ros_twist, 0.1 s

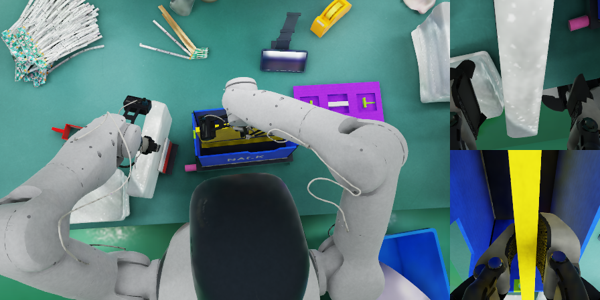R 386 -50 225, 0 -4 -100, 100 6 0, 15. L 341 240 247, 11 -4 -99, -27 -96 1, 76. Camera 147 17 1279, 16 -1 -99, -6 -100 0

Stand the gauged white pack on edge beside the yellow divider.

right_twist: {linear: {x: 0.003, y: 0.004, z: -0.020}, angular: {x: -0.05, y: -0.06, z: -0.05}}
right_gripper: {position: 0.000}
left_twist: {linear: {x: 0.000, y: 0.000, z: 0.000}, angular: {x: 0.00, y: 0.00, z: 0.00}}
left_gripper: {position: 0.077}
